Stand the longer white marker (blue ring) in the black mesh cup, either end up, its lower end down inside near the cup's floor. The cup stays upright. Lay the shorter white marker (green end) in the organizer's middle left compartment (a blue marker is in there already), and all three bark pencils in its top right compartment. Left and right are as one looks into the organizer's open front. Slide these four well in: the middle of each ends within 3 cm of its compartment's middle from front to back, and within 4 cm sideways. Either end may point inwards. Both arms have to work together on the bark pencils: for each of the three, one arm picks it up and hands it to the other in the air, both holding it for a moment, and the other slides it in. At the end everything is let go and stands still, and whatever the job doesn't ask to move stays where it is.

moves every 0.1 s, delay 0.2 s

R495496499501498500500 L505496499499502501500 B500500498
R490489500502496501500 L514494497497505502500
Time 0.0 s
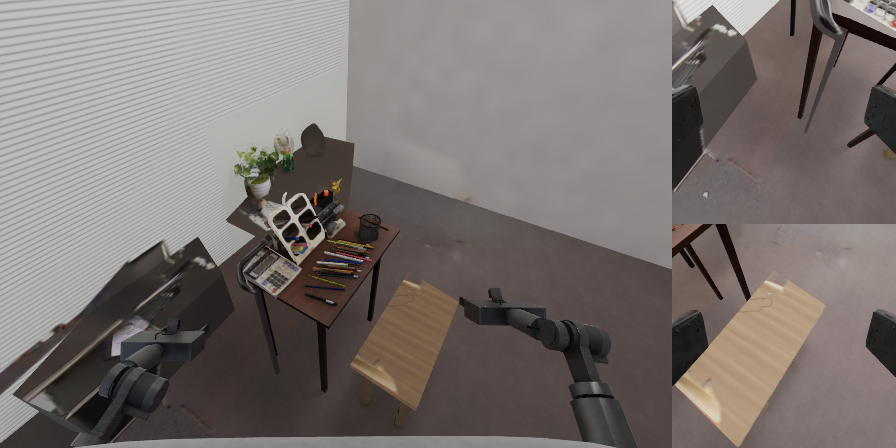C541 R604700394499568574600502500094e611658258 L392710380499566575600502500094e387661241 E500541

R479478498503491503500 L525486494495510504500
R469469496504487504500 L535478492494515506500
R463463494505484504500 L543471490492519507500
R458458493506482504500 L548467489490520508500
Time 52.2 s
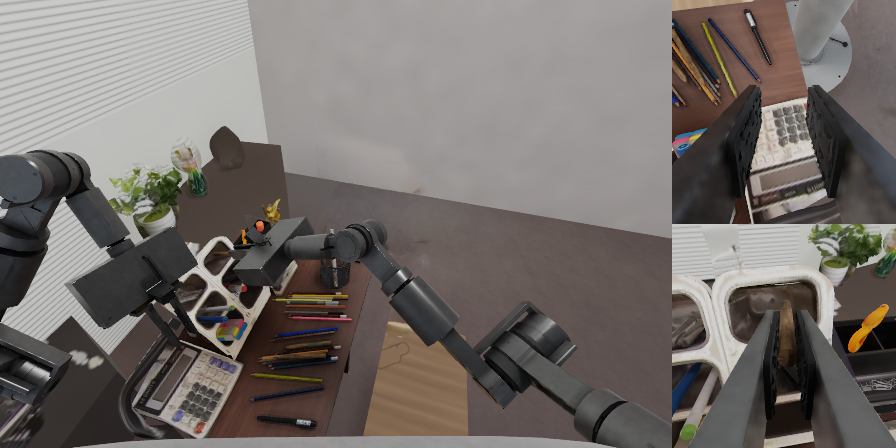C541 R438636384420546539543500590008e563624308 L434634324540584464450488414024e365618312 E500541

R489506507 L499501498
R495501505500501500511
R500499503500501500511
R502499503
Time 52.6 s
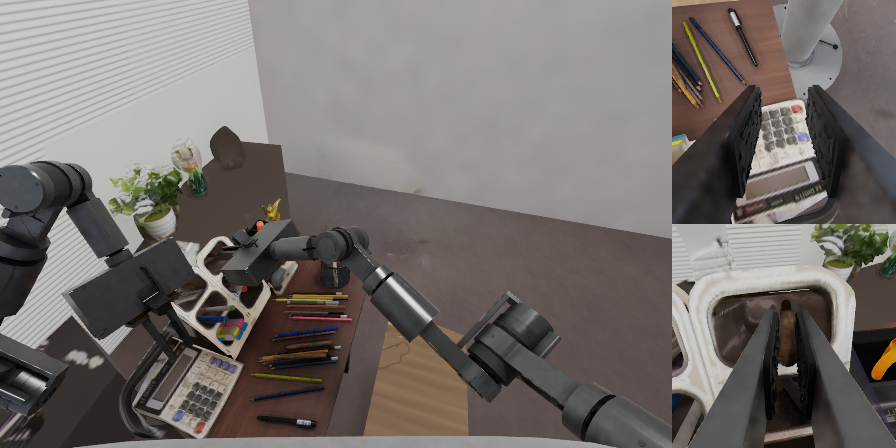C541 R433640386420546539543500590012e557621308 L433635322540584462449486415024e364619310 E500541

R502499502
R502499502
R501499502
hold
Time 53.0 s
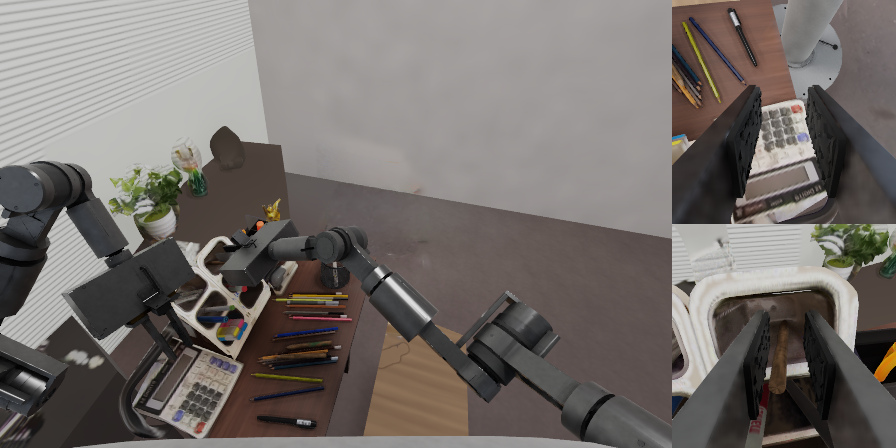C541 R433640386420546539544500590019e557620308 L433635322540584462449486415024e364620310 E500541

hold
hold
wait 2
R506497497 L505503503501499501488
R511492494 L509506506502497503488
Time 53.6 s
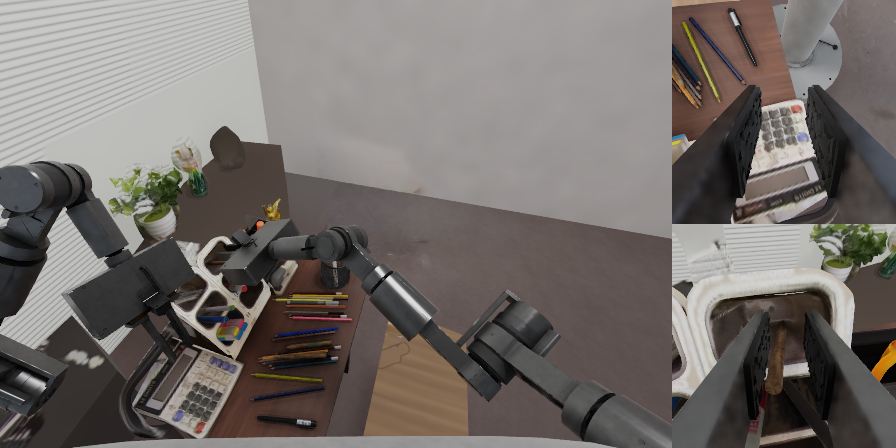C541 R433639387420546539544500590019e558621309 L433635322540583462449486415024e365620310 E500541

R527488492500500500509 L519513511502494506500
R541486490500500499509 L528518516503491508500
R554491494 L535523521505488509500
R563496497 L541527524507486511500
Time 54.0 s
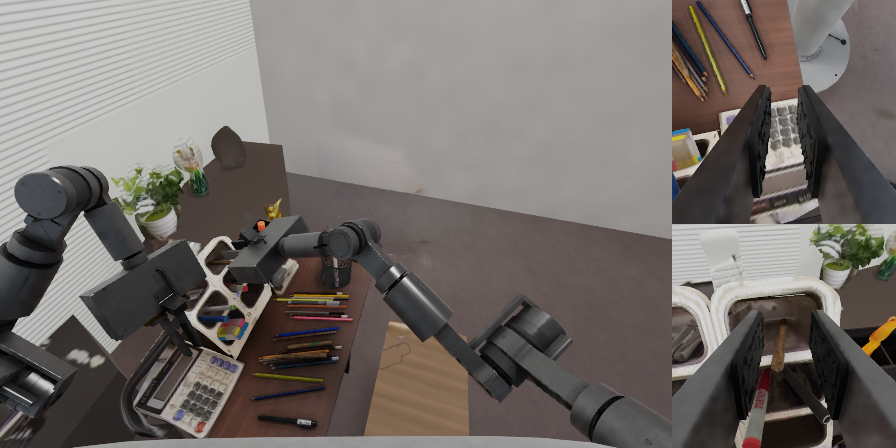C541 R441634384420546539544500590027e565624309 L438640326536587467456484411014e370621311 E500541

R566497499 L543527524507486512500
R566497499 L543527524506486512500
R565497499e542516489 L542527524506487512500
R565498498e541515488 L542526525506487512500
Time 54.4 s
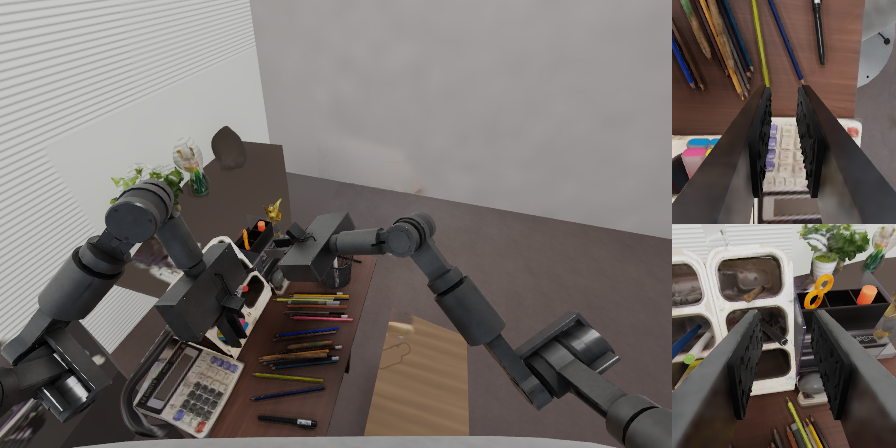C541 R471631382420546539544499590027e587633308 L457653338524596483482487402013e388622316 E500541

R565498497 L543526525507486512500
R565497498 L543526524507486512500
R565497498 L535529519505489510500
R565497499 L528532515504492507500
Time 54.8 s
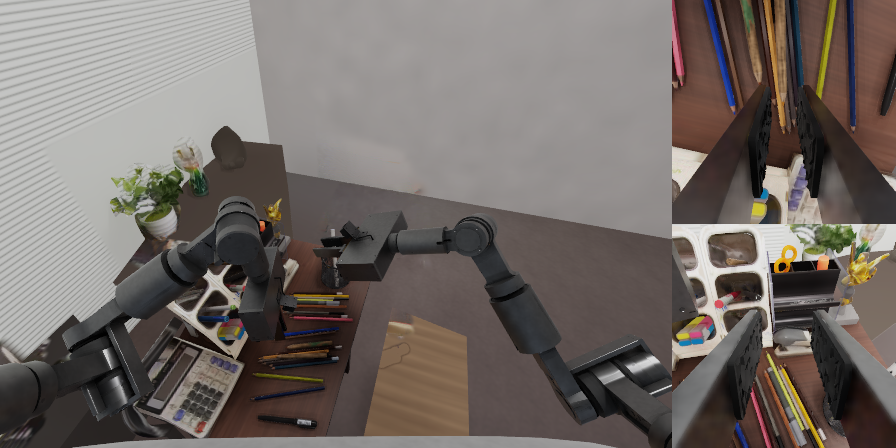C541 R495629381420546539544499590027e604637305 L473663348509599494503494400013e406621318 E500541

R560497498 L516533509502495504500e524510488
R554497498 L506533503e512516485
R537499499 L503525499
R522499500 L501516499
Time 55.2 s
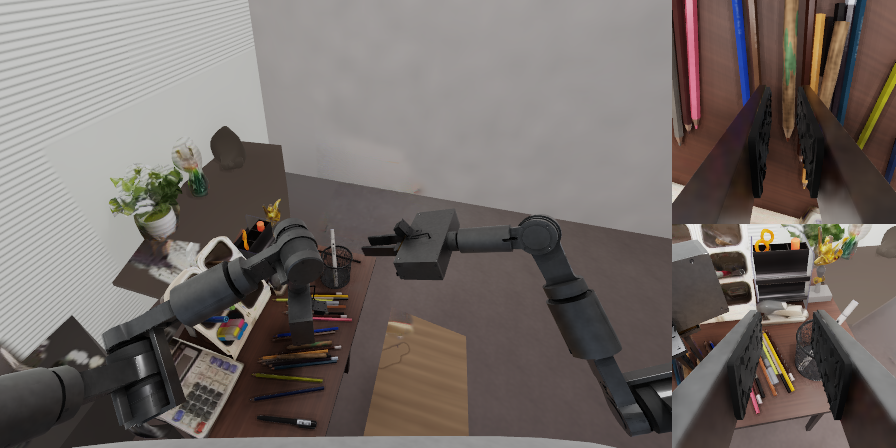C541 R524627380420546539544500590028e623637300 L483678354501600500514500401013e419622316 E500541

R509499499 L500507500
R502500500e497502498 L500502500
Re495503499 Le503503497
hold
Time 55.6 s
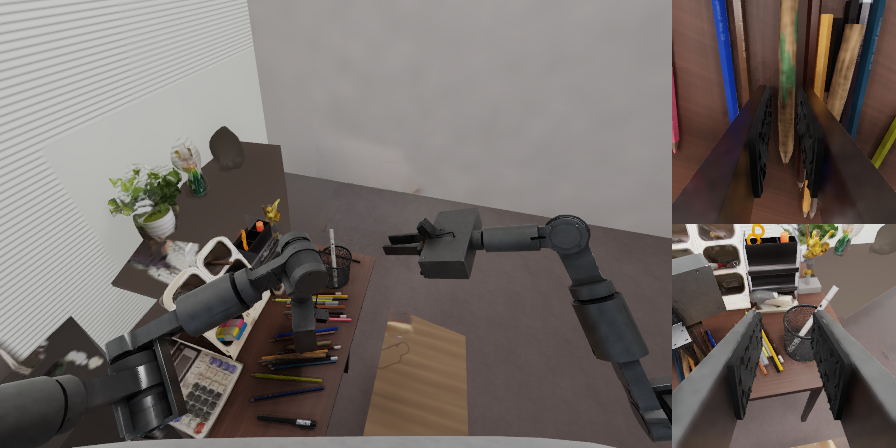C541 R530626380421546539544499590028e628637298 L484682353501600499514499401013e420624314 E500541

hold
hold
hold
L500501499
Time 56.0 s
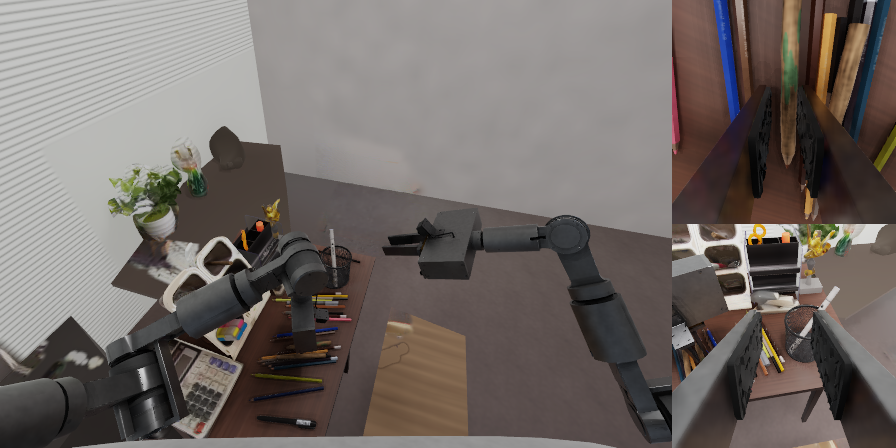C541 R530626380421546539544499590028e627637298 L484683354501600500514500401013e420625313 E500541

L500501497
L500502497
L500503498
L500503499e504506494
L500504500e505506493
L501504499
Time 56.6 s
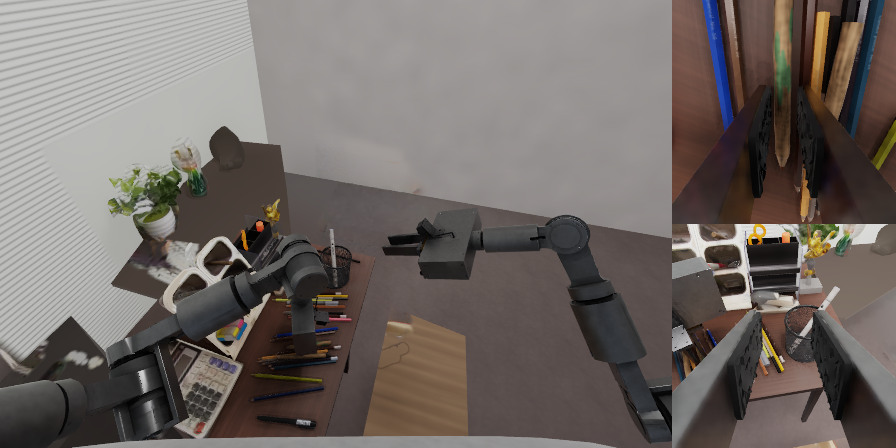C541 R530626380421546539544499590028e627637298 L483683353501600500514500401013e421626313 E500541

L500504500
L500504500
L500504500
L500504500
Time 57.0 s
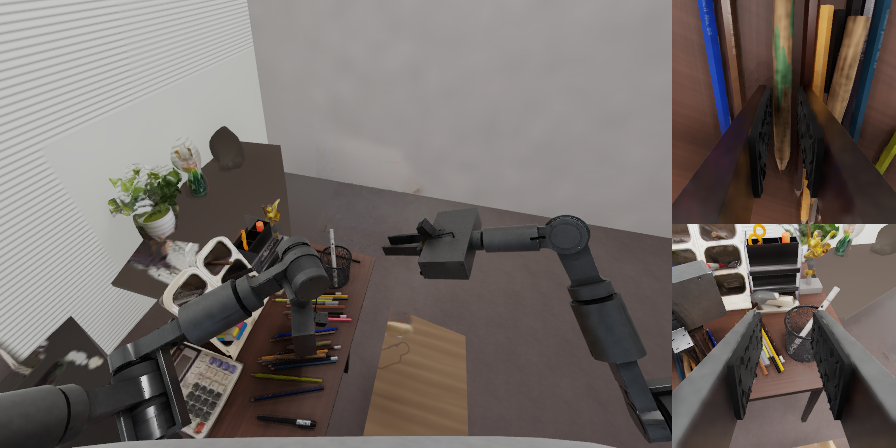C541 R530626380421546539544499590028e627637298 L483685353501600499514499401013e422627311 E500541

L500504500
L500500500
L500500500
hold
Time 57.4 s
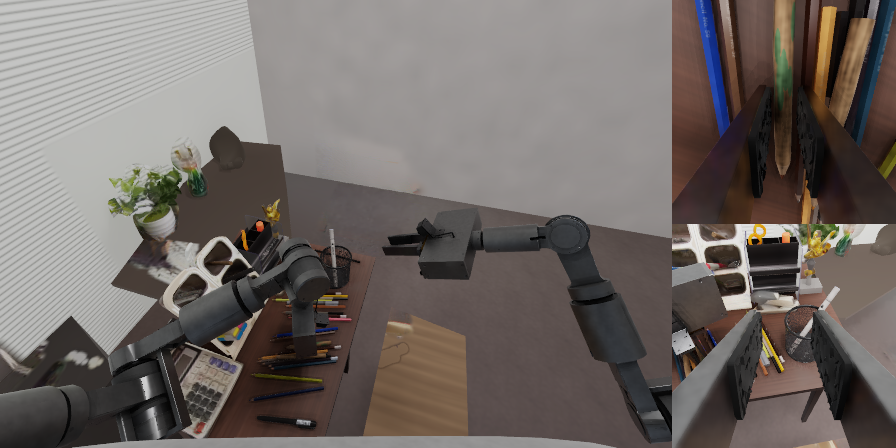C541 R530626380420546539544499590028e627637298 L484685353501600500514500401013e422627311 E500541

hold
L500501500500500500492
L500501500500500500492
hold
hold
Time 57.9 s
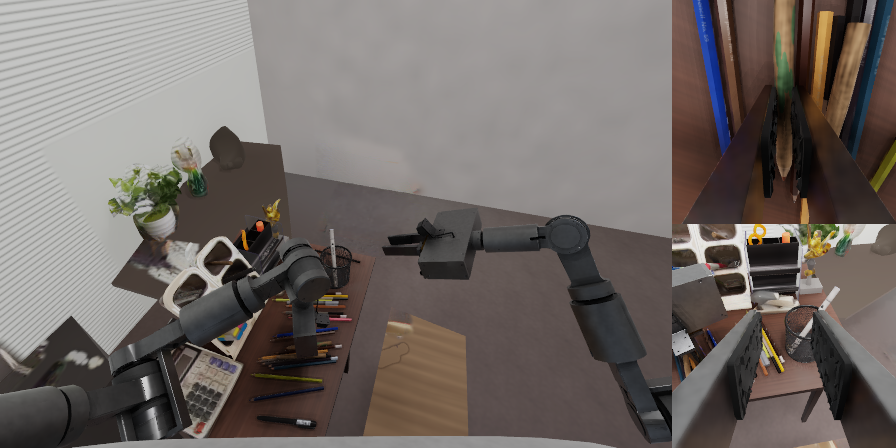C541 R530626380421546539544499590028e627637298 L484685352501600500514499401007e422627311 E500541

hold
L500493500
L500486500
R493499497 L496472501500503498500
R486498494 L492458503499506495500
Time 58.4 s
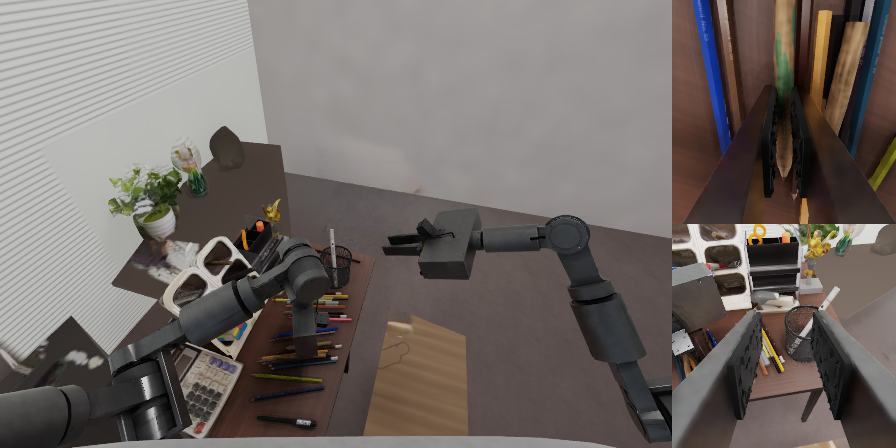C541 R530626380421546539544499590028e627637298 L484684352501600500514499401007e421627312 E500541

R470495487 L481453508498514488500
R457493481 L471452512498521483500
R447491476 L464452514498521483500
R442490475 L463452514497521483500
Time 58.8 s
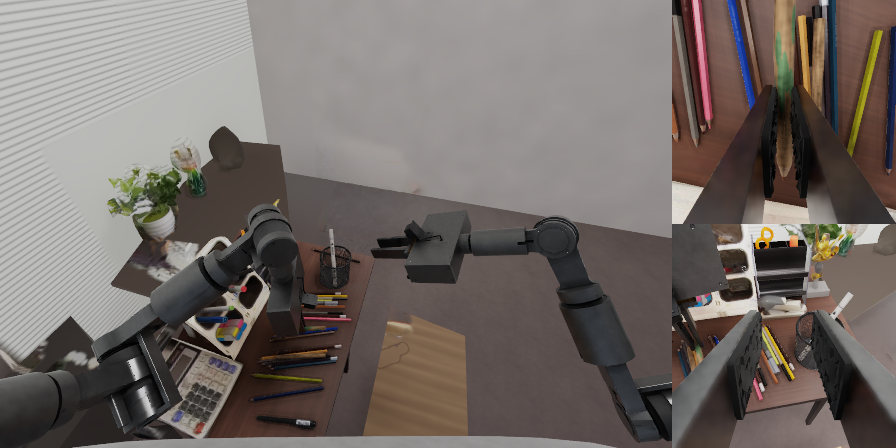C541 R521625376421546539545500590028e621638299 L479666354515599496496497400007e413623316 E500541

R440489474 L460453516497517485500
R440489474 L459454517498514488500
R439489474500499501500 L461461516499510492500
R439489474 L464465516499506494500
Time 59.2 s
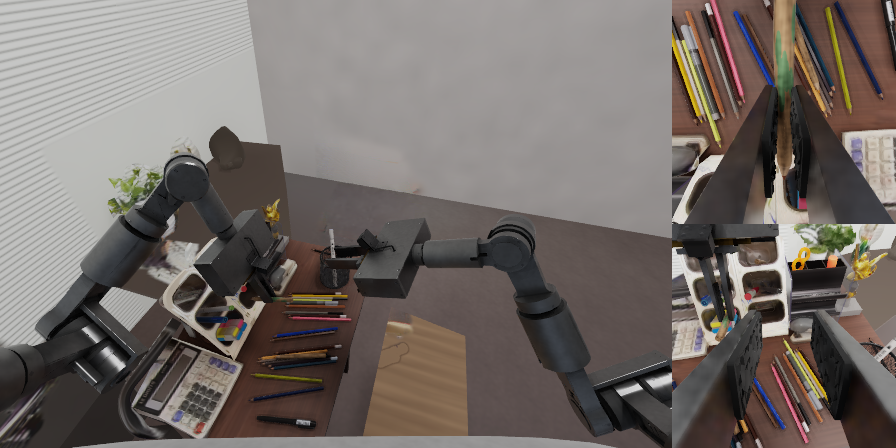C541 R496621365421547539545500590028e605639302 L462645360535592485466498406006e394614322 E500541

R444497484 L475476511499504496500
R449505494 L485486507500502498500
R466507501 L493495502
R480506504 L499499500
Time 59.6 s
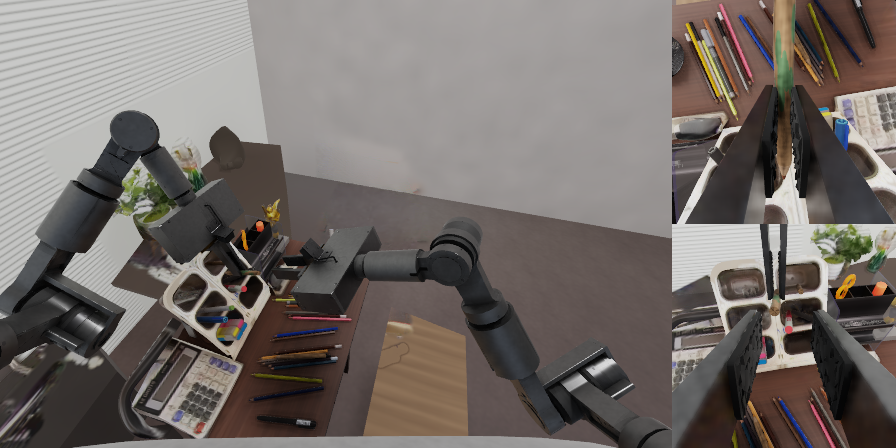C541 R469620357420546539544500590028e585638303 L449632366541589481457500410006e385605326 E500541

R491504504
R498501500
hold
hold
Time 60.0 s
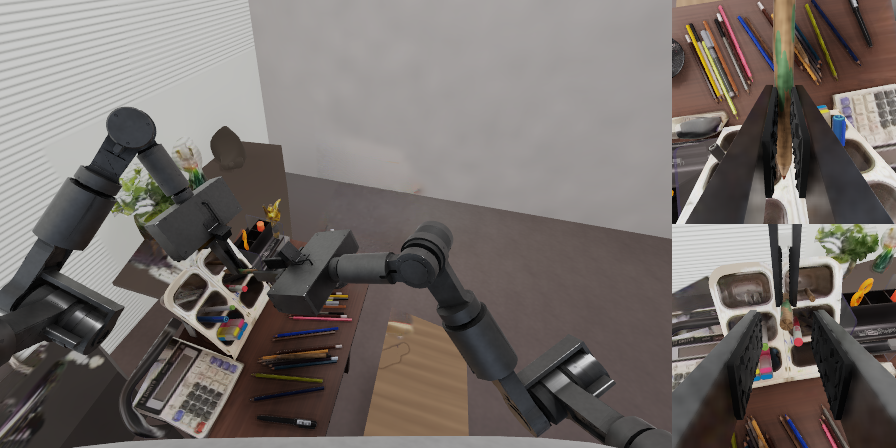C541 R464622358420546539544501590028e580637302 L448632366541589481456501410006e384604326 E500541

hold
R496503502
R492505505
R486508507
R481511509501499500500
R484509507
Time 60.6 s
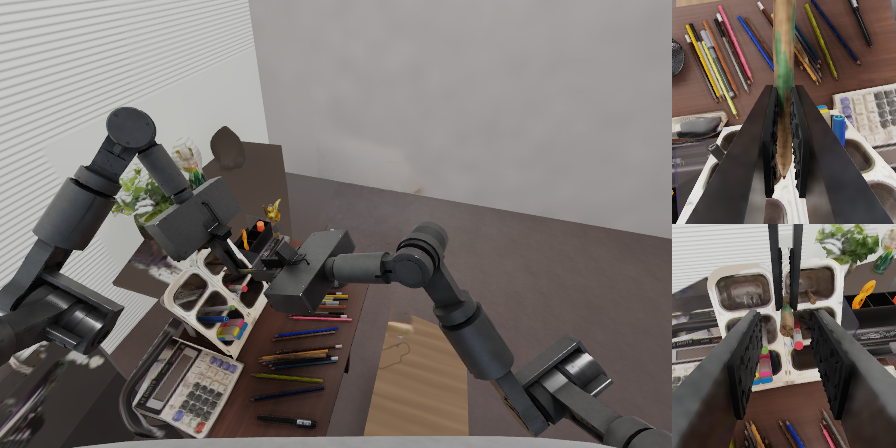C541 R461623360420546539544500590028e579637302 L448632366541589481456501410006e384604326 E500541

R489505505
R495503502500500500478e501497504
R499501500500500500478e504498504
hold
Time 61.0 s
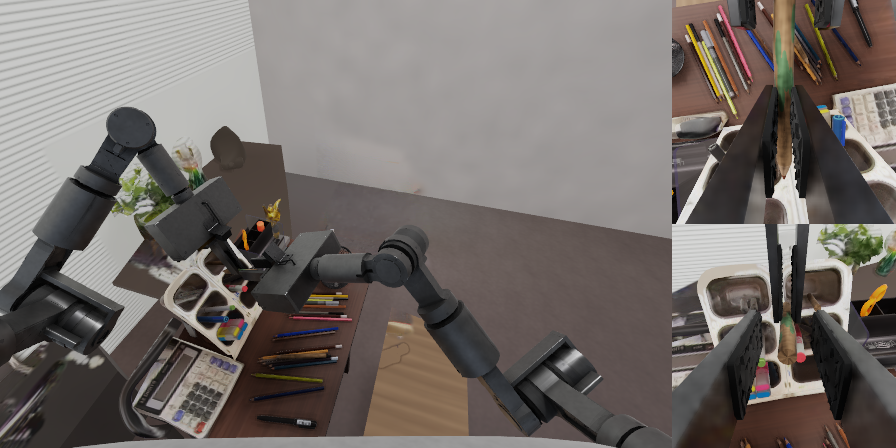C541 R455626362420546538543500590010e576636302 L448632366541589480456501410006e384604326 E500541

L500500500500500500505
hold
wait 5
L500500500500500500519
L500500500500500500519
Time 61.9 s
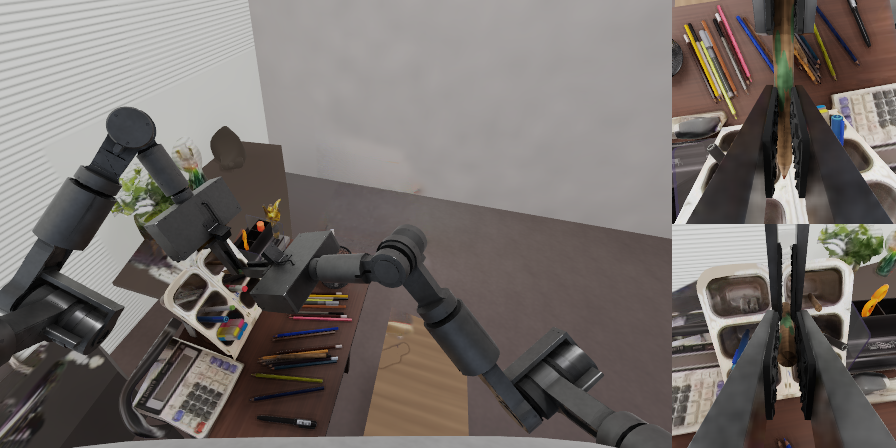C541 R455626362420546538543499590008e576635303 L448632366541589480456500410006e384604326 E500541

L497494502500500500505
L494487503
L489480498
L484475492
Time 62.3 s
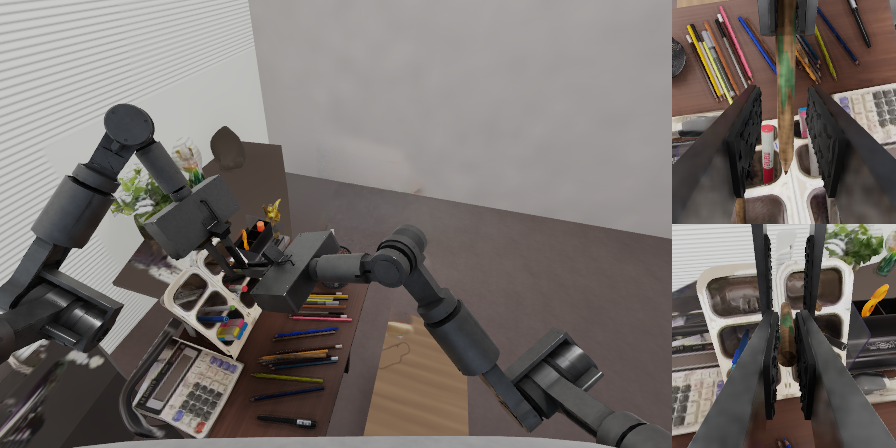C541 R455626362420546538543499590008e576635303 L447629367541589481456501410024e383603327 E500541

R495501506 L483487473
R490502513e497492509 L485500456
R479507521e488487510 L485509449498502500500
R470511528 L485512447497502500500
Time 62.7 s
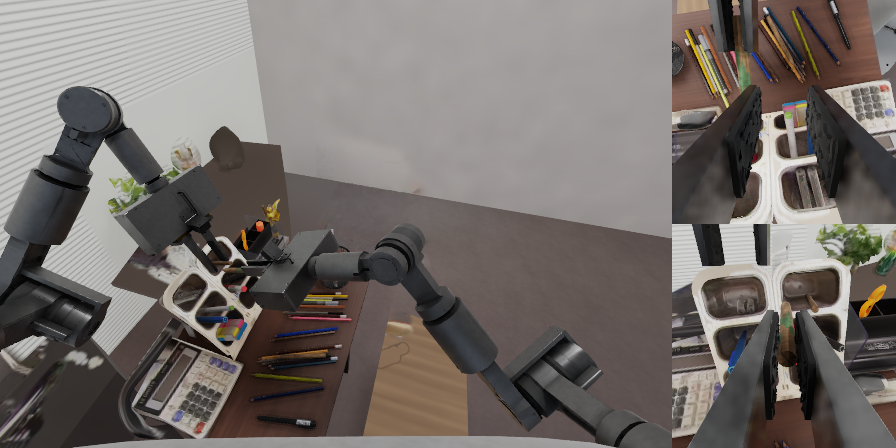C541 R454627364420546539543500590008e575634304 L441622358541589481457501410024e379603325 E500541

R467514523 L488514452495502500500
R467515516 L489516457493504499500
R468516513 L491516462492504499500
R470516514 L492515466492504500500
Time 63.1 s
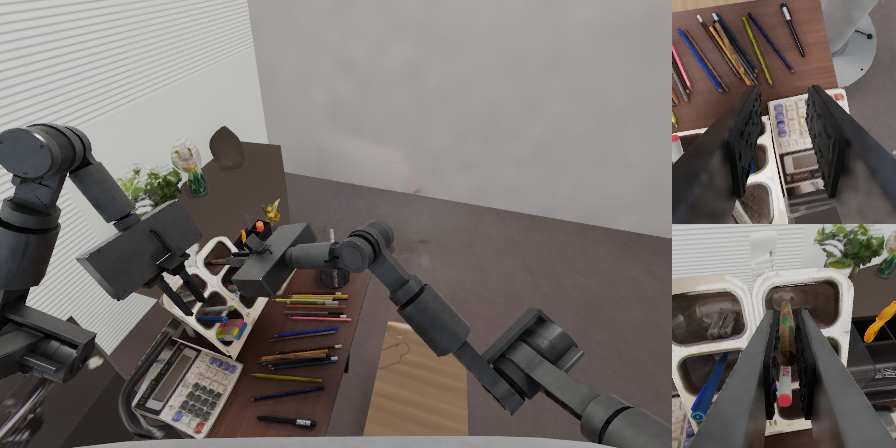C541 R442632374420546539543499590008e567628307 L436627337541587474454496412024e373615317 E500541

R478511509 L494512475494503500500e484507488
R485507505 L496509483496502500500e484503491
R493504503500501500511 L497504491
R498500500500501500511 L499501498
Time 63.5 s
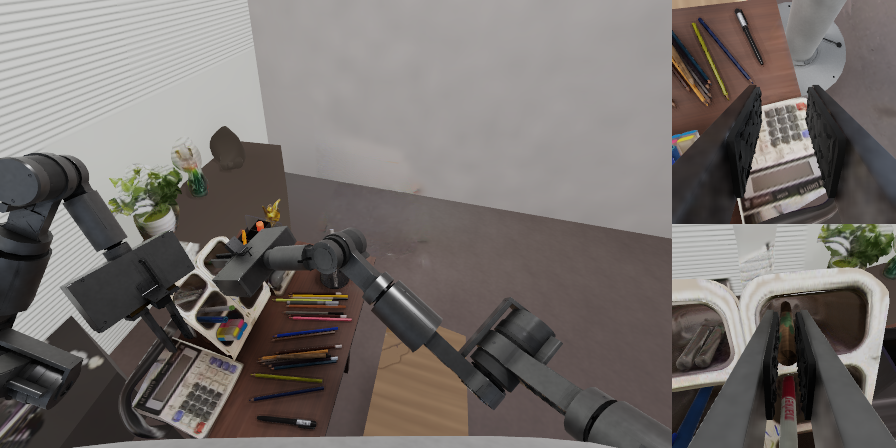C541 R431638379420546538543500590008e559623307 L433633324540584464449487415024e369620311 E500541

hold
hold
hold
hold
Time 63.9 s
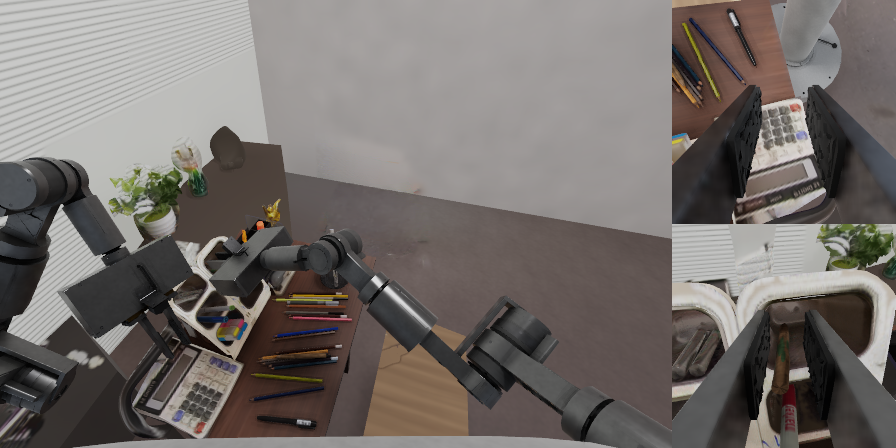C541 R430639380420546539544499590019e557622307 L432633322539584462448486415024e368621310 E500541

R506496497 L504503502500498501491
R512492494 L508506503501497502491
R529489493500500500510 L518513508502495505500
R544486492499500500510 L525518512503493508500
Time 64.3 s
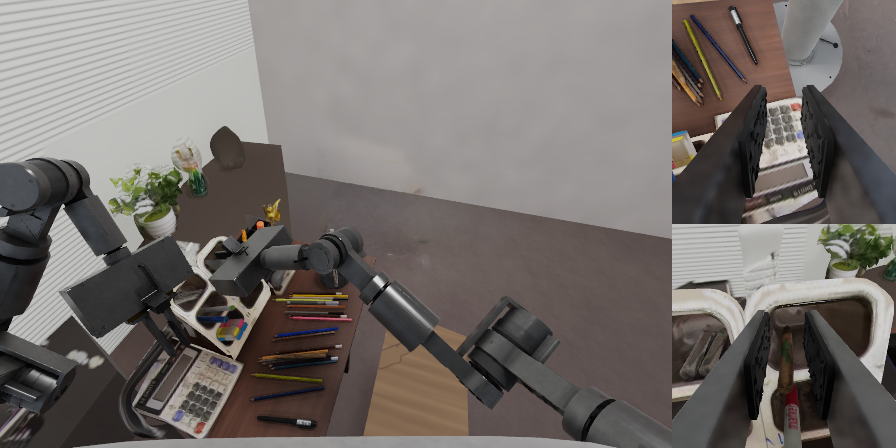C541 R431637378420545539543499590019e559623307 L433634323539585463450486414018e369621311 E500541

R556490498 L533523515505491510500
R565497503 L538527519506489512500
R568499505 L541528519507488512500
R568499504 L541528519509488512500
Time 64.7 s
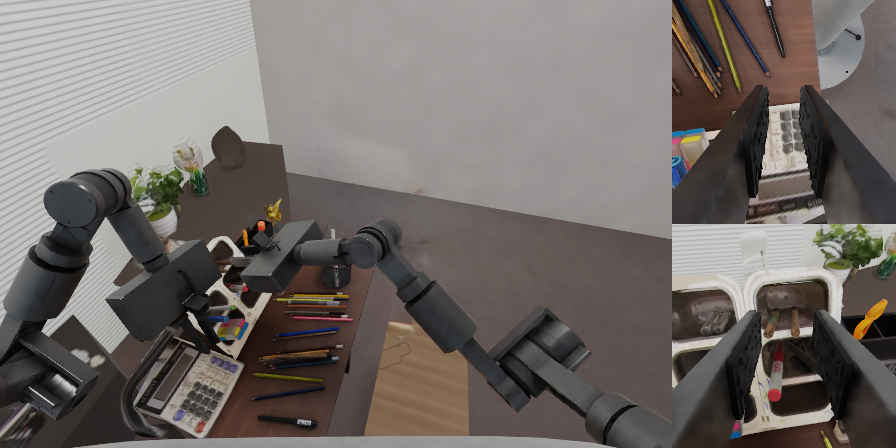C541 R454631377420546539543500590028e577630308 L447645330529592475466485407016e381623314 E500541

R567498504e546514492 L541528519509488512500e537500506
R567498504e544512490 L541528520507488512500e540498506
R567497504 L540529519506488512500
R568497504 L540528519507488511500
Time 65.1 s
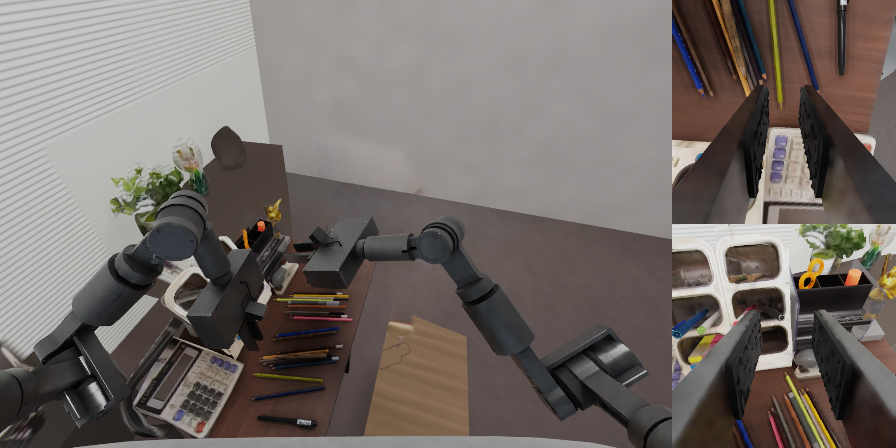C541 R483629378420546539543500590028e598636306 L464657339515598490487491401016e398623316 E500541

R567498503 L531530514506491509500
R566498503 L523533510504494507500e532509488
R562498503 L513533506502497503500e520515485
R557498503 L505531500
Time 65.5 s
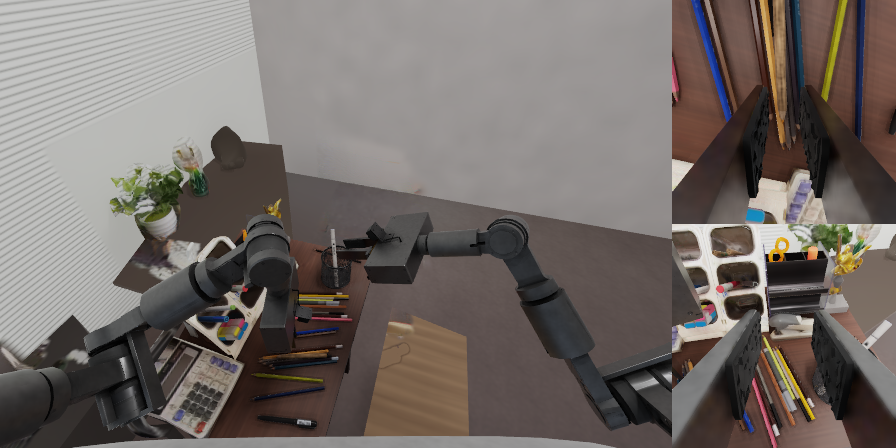C541 R508628379420546539543500590028e615637303 L477669346502600499502499400016e412623316 E500541

R539499502 L500523500
R523499501 L499515500
R510500500 L500507500e506507493
R503500500 Le507505494
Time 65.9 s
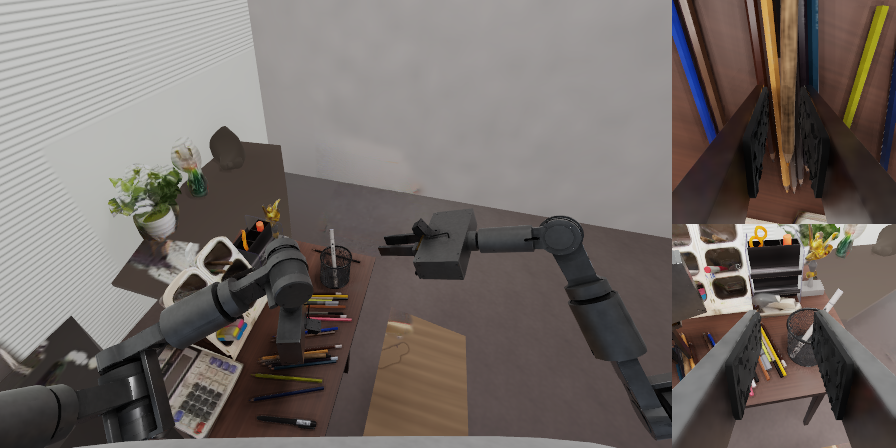C541 R528627380420546539544500590028e629636299 L480680346501600500503500400016e416628312 E500541

hold
hold
hold
L500501499
